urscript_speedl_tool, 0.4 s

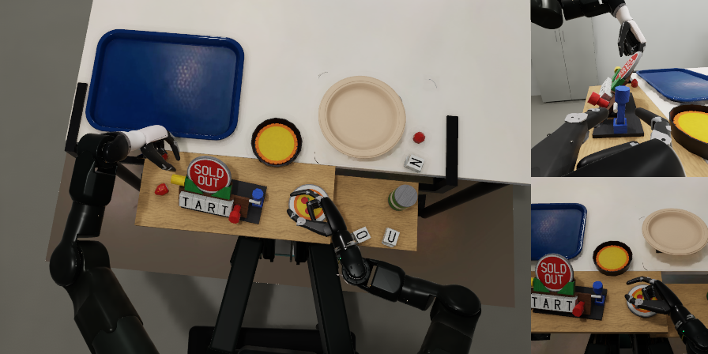R 58 1133 187, -97 3 24, 24 3 97, 32, tips 0 99 182, 1 145 181, -8 100 123, -30 101 120, -51 110 120. L -221 1104 280, 58 67 -46, 12 49 87, 31, tips 12 105 185, 12 152 185, 14 106 127, 37 110 123, 59 116 121. Camera 1233, 0 98 22, 100 0 0

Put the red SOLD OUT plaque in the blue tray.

speedl(in_tool([0.000, 0.000, 0.000, 0.00, 0.00, 0.00]), a=5) # right
rq_move(122) # right
set_thumb([0.000, 0.000, 0.000]) # right
set_index([0.000, 0.000, 0.000]) # right
set_middle([0.000, 0.000, 0.000]) # right
set_ring([0.000, 0.000, 0.000]) # right
set_little([0.000, 0.000, 0.000]) # right
speedl(in_tool([-0.009, 0.005, 0.008, 0.34, -0.12, -0.19]), a=5) # left
rq_move(154) # left
set_thumb([0.000, 0.000, 0.000]) # left
set_index([0.000, 0.000, 0.000]) # left
set_middle([0.000, 0.000, 0.000]) # left
set_ring([0.000, 0.000, 0.000]) # left
set_little([0.000, 0.000, 0.000]) # left
